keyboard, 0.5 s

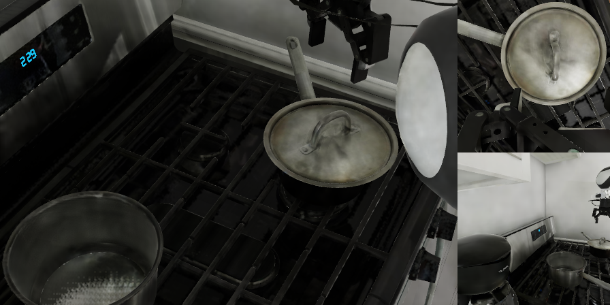R 142 546 755, -1 100 1, 51 1 -86, 88. Camera 801, 0 68 73, 100 0 0

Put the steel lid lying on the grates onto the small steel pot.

> f2 x1
